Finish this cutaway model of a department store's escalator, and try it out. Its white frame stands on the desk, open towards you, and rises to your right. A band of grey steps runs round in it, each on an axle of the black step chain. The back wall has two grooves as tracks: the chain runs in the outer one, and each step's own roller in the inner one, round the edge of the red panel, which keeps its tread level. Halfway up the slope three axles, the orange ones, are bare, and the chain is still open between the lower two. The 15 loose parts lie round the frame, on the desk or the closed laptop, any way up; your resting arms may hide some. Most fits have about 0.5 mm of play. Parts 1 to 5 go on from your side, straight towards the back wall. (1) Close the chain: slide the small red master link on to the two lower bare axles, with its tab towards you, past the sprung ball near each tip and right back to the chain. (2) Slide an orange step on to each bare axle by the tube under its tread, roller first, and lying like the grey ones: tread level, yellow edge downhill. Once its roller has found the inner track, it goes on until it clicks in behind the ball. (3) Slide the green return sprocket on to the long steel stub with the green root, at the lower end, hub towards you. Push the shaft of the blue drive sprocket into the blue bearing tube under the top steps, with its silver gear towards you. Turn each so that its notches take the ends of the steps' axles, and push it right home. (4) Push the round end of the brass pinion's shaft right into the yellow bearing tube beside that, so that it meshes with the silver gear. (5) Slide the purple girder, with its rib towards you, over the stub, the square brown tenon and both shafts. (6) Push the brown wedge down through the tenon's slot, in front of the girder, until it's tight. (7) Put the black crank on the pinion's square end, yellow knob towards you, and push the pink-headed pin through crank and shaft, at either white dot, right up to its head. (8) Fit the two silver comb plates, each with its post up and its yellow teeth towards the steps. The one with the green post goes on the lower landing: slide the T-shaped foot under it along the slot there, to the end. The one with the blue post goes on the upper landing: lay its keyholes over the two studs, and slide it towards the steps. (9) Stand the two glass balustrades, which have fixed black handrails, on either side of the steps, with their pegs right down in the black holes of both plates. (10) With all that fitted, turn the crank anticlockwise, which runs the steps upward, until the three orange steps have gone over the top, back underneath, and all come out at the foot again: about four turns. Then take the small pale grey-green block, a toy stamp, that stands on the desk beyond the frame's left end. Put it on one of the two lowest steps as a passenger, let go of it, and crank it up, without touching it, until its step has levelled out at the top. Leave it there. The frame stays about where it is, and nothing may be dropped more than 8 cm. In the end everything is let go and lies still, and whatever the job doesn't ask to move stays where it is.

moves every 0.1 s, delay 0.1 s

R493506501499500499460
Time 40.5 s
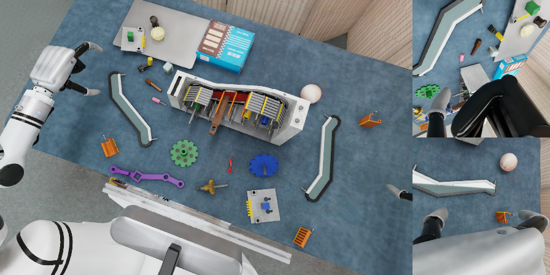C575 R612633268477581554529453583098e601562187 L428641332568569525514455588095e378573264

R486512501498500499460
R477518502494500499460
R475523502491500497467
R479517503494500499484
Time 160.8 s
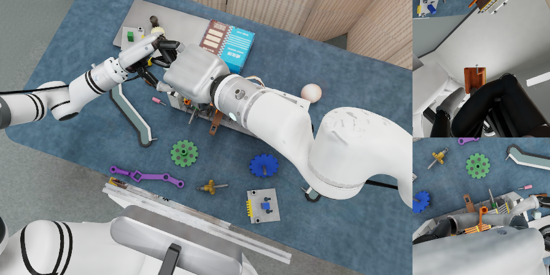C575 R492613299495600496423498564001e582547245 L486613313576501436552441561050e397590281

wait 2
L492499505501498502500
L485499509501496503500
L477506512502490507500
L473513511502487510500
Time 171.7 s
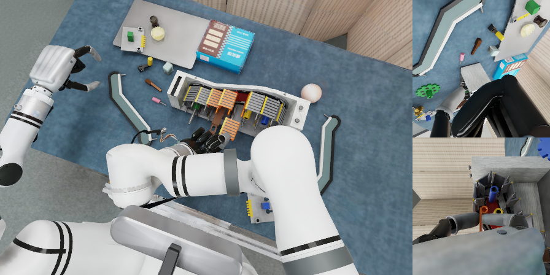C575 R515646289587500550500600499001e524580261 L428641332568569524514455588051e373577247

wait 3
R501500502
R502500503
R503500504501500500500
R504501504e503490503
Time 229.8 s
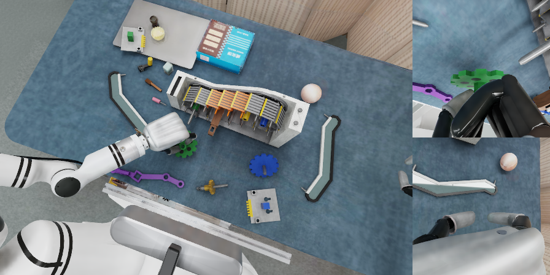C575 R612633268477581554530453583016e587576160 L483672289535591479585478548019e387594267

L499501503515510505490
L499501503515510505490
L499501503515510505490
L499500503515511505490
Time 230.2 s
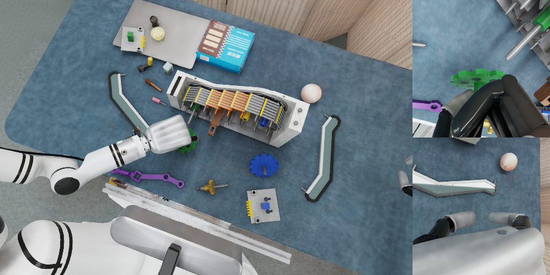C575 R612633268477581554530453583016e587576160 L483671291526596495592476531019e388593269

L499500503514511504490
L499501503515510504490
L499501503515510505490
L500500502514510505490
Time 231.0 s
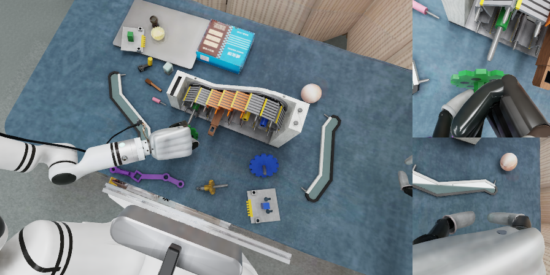C575 R612633268477581554530453583016e587576160 L484670294516594531599485493019e391591274

L499501503514510505490
L498502503514510505490
L499501503515511505490
L498501503515511506490
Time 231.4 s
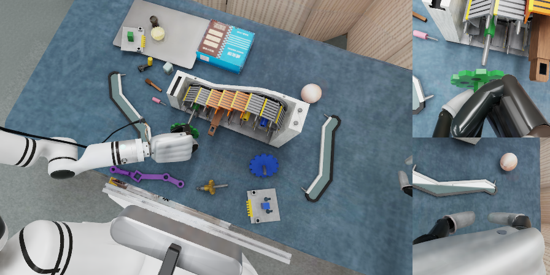C575 R612633268477581554530453583016e587576160 L484670295516588545597494478019e392590276

L499502504515510506490
L499503504515510505490
L500504504509506503490
L500505504504503502490
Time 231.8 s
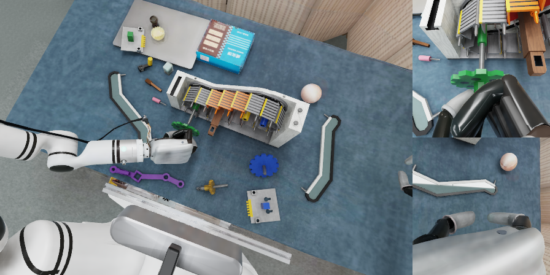C575 R612633268477581554530453583017e587576160 L483671297517578561593508464019e393589278

L502506504502502501490
L502506503
L501503500
hold
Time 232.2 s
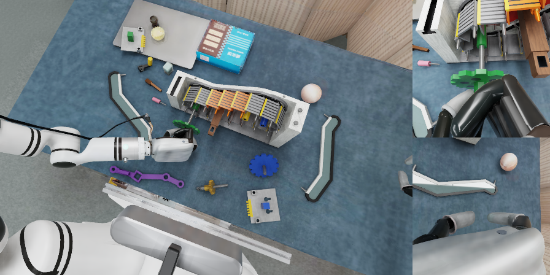C575 R612633268477581554530453583017e587576160 L484672298517577562592509463019e395589279

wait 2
L500501502
L501501504
L502500505500501499490
L503500505
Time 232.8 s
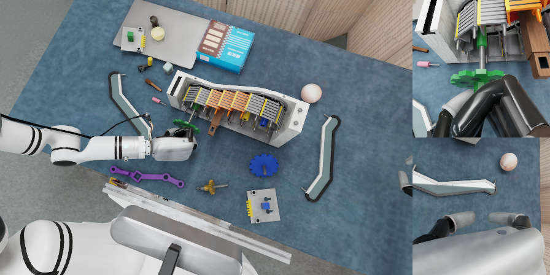C575 R612633268477581554530453583017e587576160 L484672300518577561592509463019e395589280

L502500504
L502500503
L502500504
L502500504
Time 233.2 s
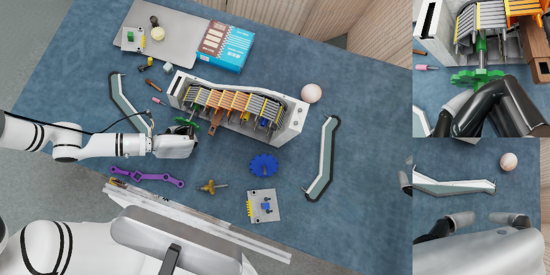C575 R612633268477581554530453583017e587576160 L485672301518577561592509462019e396589281

L501500503
L501500503
L502500504
L502500505
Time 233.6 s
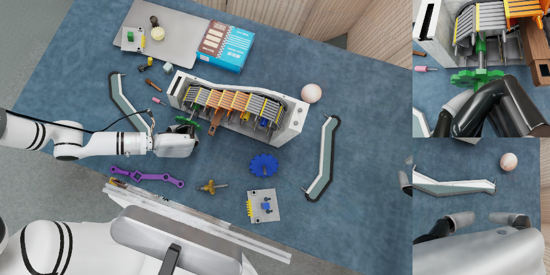C575 R612633268477581554530453583017e587576160 L485672302518577561592509462019e397589282

L501499504
L500499502
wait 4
L501500502
L502501503
L503501505
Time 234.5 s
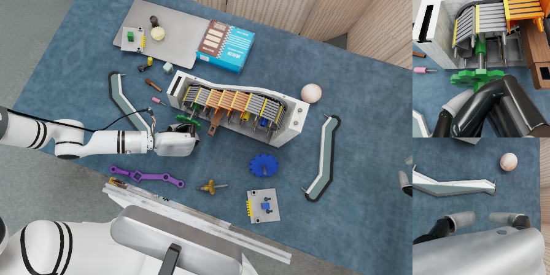C575 R612633268477581554530453583017e587576160 L486672303518577561592508462019e398589282

L503501506
L502500504
L502500504
L503501506
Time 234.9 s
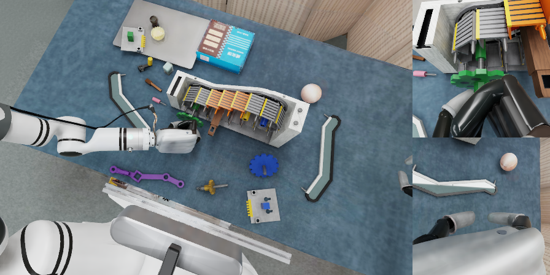C575 R612633268477581554530453583017e587576160 L486672305518577561592508462019e399589283

L503501505
L503500505
L503500505
L502500505
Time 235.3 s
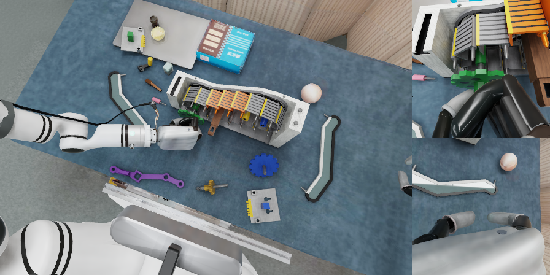C575 R612633268477581554530453583017e587576160 L487672307518577561592509462019e400589284

L503500505
L503500506
L503500505
L502500503
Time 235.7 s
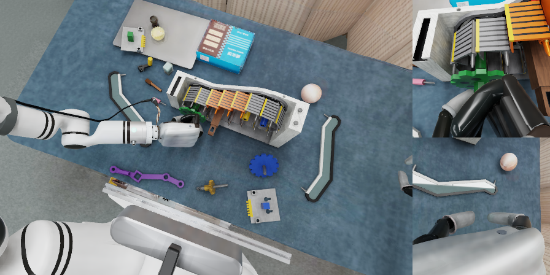C575 R612633268477581554530453583017e587576160 L488672309518577561592509462019e401589285

L501500502
L501500502
L502500503
L502500503
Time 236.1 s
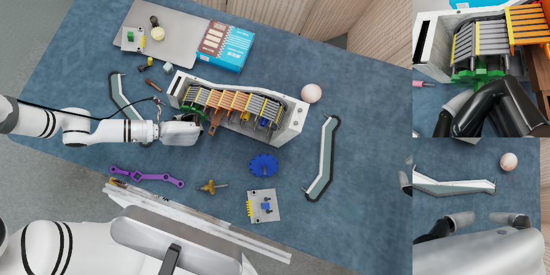C575 R612633268477581554530453583017e587576160 L489672310518577561592509462019e402589286

L502500503
L502500503
L502501504
L502501504
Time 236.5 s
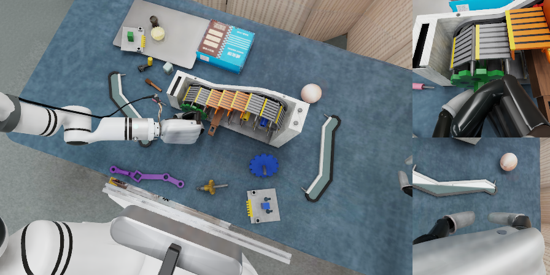C575 R612633268477581554530453583017e587576160 L489672312518577561592508462019e403589286

L502500503
L502500502
L502501502
L501501503
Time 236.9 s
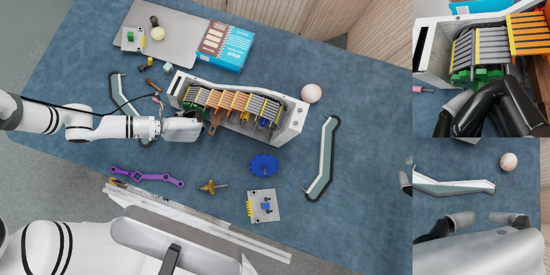C575 R612633268477581554530453583017e587576160 L490673312518577561592508462019e403589287

L500500500
L500500500
hold
hold
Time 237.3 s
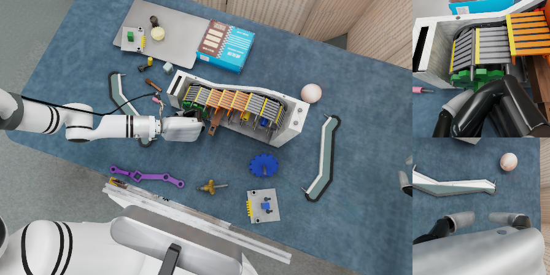C575 R612633268477581554530453583017e587576160 L490673313518577561592508462019e404589287

L500500500500500500518
L500500500500500500518
L500500500500500500514
L499501499500500500505
hold
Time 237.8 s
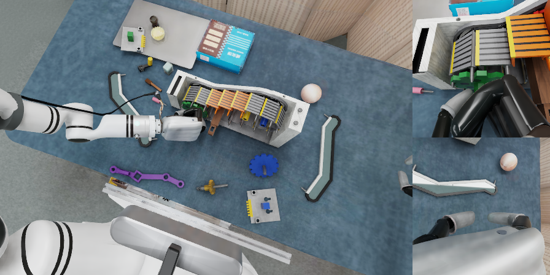C575 R612633268477581554530453583017e587576160 L490672313518577562592508462026e403588287

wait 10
L499491497
L497482494
L492469494498499501491
L488462494497499502491
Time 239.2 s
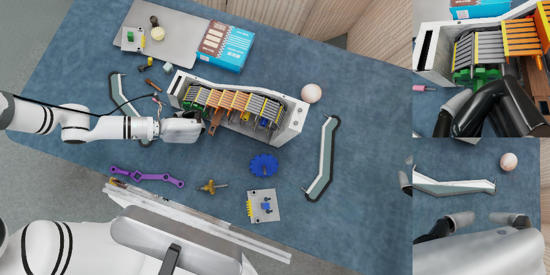C575 R612633268477581554530453583017e587576160 L489666310518578560592508462026e400581287

L486454494494498504500
L484451494491497507500
L499462489490497508500
L514476483491497508500
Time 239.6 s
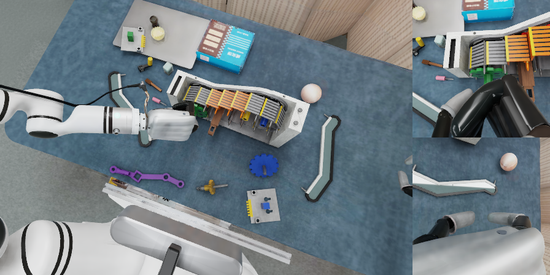C575 R612633268477581554530453583017e587576160 L485648306511585551593510464024e395564287

L519484481491498506500
L522491481491498505500
L526497481492498506500
L530499475490498505500
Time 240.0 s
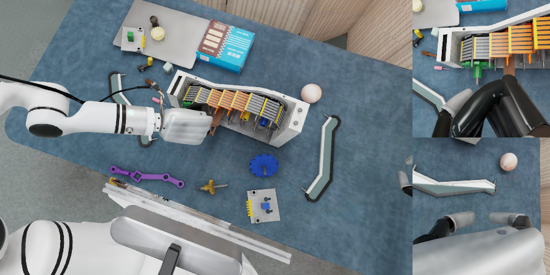C575 R612633268477581554530453583017e587576160 L494644299502590543593515465024e401558290

L531502473488498504500
L531506476489497505500
L528506480493498504500
L518503486496500502500
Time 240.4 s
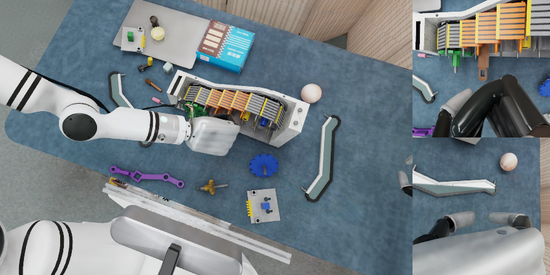C575 R612633268477581554530453583017e587576160 L507645291496595530593515467024e416556297

L514504489497500502500
L514506491497499502500
L514505490
L511505492498500501500
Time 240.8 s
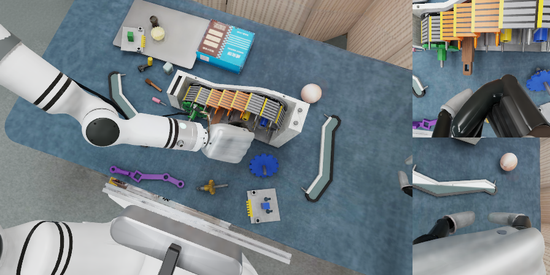C575 R612633268477581554530453583017e587576160 L513647287494596527593515466024e427555300

L509504494
L507503496498499501500
L506503496
L506502496
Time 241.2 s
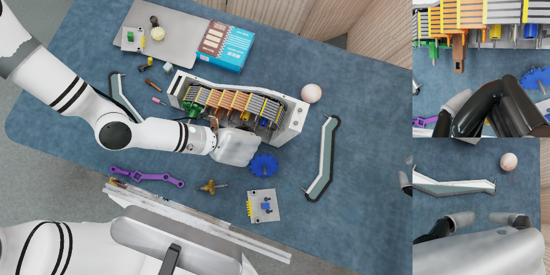C575 R612633268477581554530453583017e587576160 L516649285493597525593515467024e432556300

L506502495499500501500
L506502496
L504502498
hold
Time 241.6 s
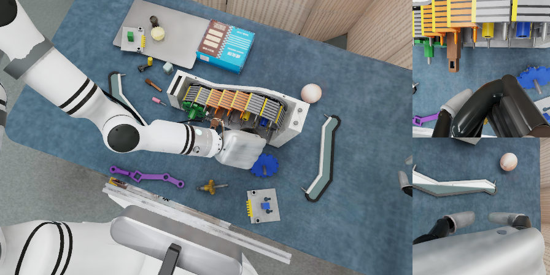C575 R612633268477581554530453583017e587576160 L518649284492597524593516466024e436556300

hold
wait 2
L512506493497499501500
L523513486496499502500
L529515482496500503500
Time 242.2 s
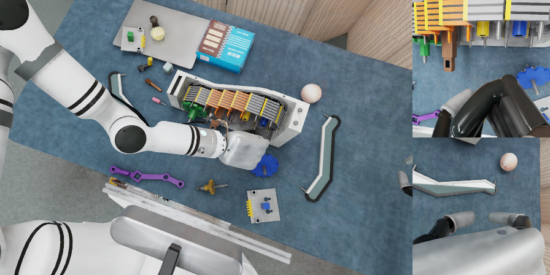C575 R612633268477581554530453583017e587576160 L523652282491597522593516467024e442558300

L529516483496500503500
L529517484497500502500
L528518482497500502500
L527520482496500502500
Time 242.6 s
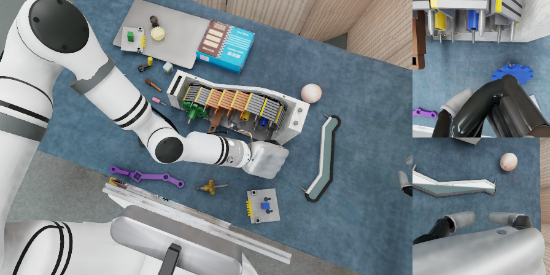C575 R612633268477581554530453583017e587576160 L535659277487598517593518467024e456563297

L526520483496500501500
L522518485497500501500
L514519489
L508519494499500501500
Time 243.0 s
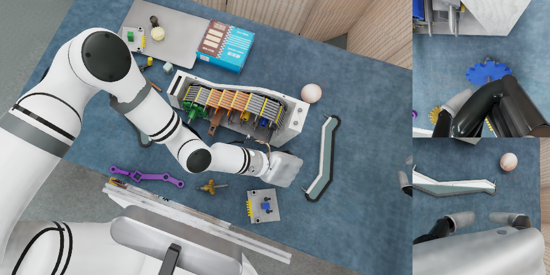C575 R612633268477581554530453583017e587576160 L544667272486598513593518467024e465569293

L504516496
L501513499
L498512500
L498511501
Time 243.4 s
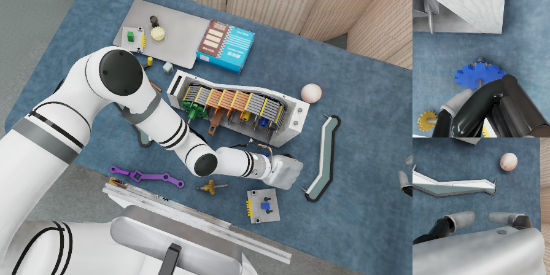C575 R612633268477581554530453583017e587576160 L545673272485598513593518467024e466575292

L498508500
L499506500
L499507500
L498507500
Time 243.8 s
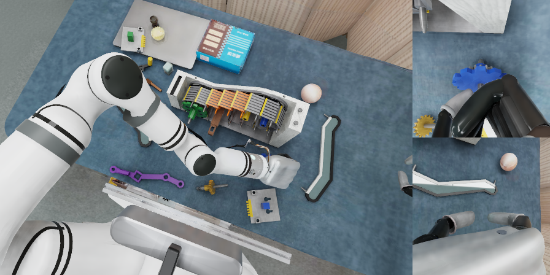C575 R612633268477581554530453583017e587576160 L545676273485598513593518467024e465578291

L498506499499500500493
L499504499499500500493
L500502500500500500492
L500501500500500500494
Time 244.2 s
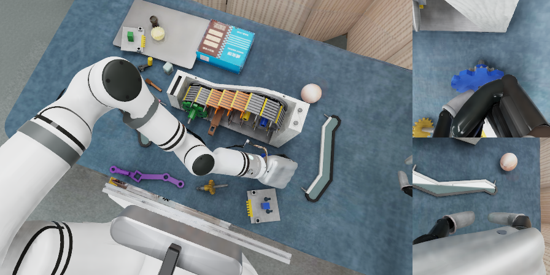C575 R612633268477581554530453583017e587576160 L544678273485598512593518467013e464580291

L500501500500500500490
L500500499500500500493
L500500499500500500494
L500500500500500500494
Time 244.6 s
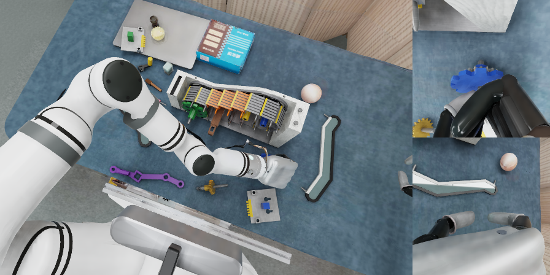C575 R612633268477581554530453583017e588575161 L544678273485598513593518467009e465580291

L500500500500500500494
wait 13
Re509489508
Re518481516
Re521478521
Re521479525
R503499499e521478529
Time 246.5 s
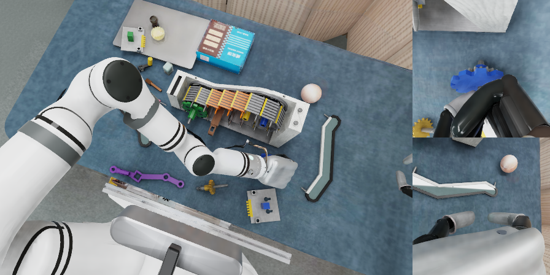C575 R610634269475580554530453583017e593570167 L544678273485598513593518467009e465580291

R506498498e521477534
R508498497499501497500e521478538
R509498497499501497500e519480541
R510497496499502497500e518482545
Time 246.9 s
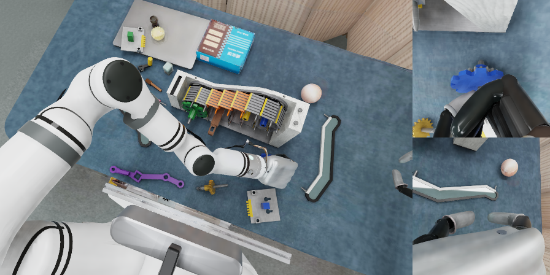C575 R609634269474580554529453583017e598566176 L544678273485598513593518467009e465580291

R509497496499502497500
R508497497499501497500
R505498498e507492522
R503499499e507494520
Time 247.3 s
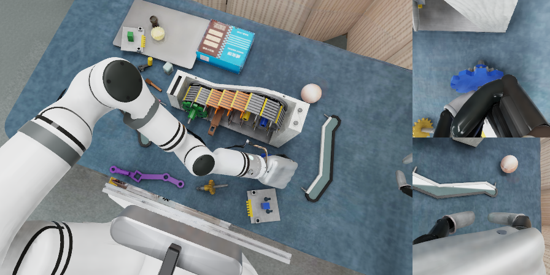C575 R611634269476580554529453583017e600563182 L544678273485598513593518467009e465580291

R503499498
R502500498
hold
hold
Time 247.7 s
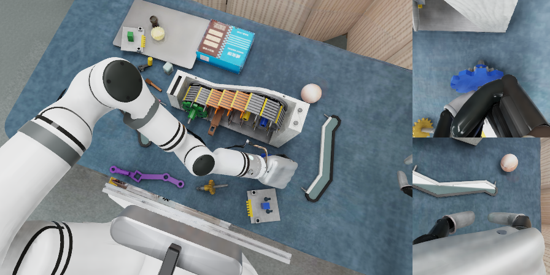C575 R611634268476581554529453583017e601562185 L544678273485598513593518467009e465580291

hold
hold
hold
hold
